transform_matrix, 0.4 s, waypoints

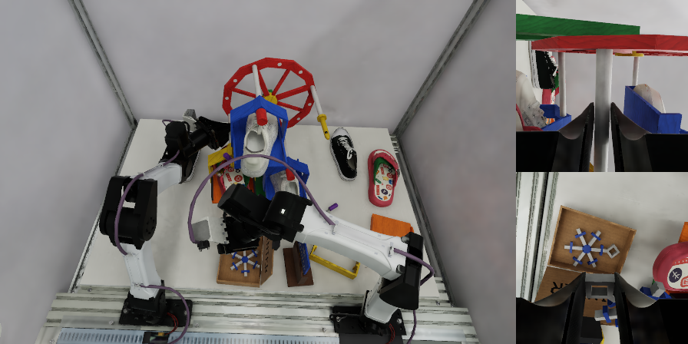R 146 82 222, 4 54 -84, 94 26 21, 28. L 510 117 249, 71 -71 1, 3 5 100, 14. Camera -127 33 931, 57 0 -82, 3 -100 3
right matrix: -0.337 0.941 0.038 0.146 0.798 0.264 0.541 0.082 0.499 0.213 -0.840 0.222; gripper: 0.028
left matrix: 0.707 0.032 0.706 0.510 0.705 0.047 -0.708 0.117 -0.056 0.998 0.010 0.249; gripper: 0.014

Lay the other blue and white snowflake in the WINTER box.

right matrix: -0.476 0.878 -0.050 0.129 0.828 0.466 0.313 0.079 0.298 0.107 -0.949 0.151; gripper: 0.000
left matrix: 0.708 0.035 0.705 0.510 0.704 0.051 -0.709 0.115 -0.060 0.998 0.011 0.250; gripper: 0.000
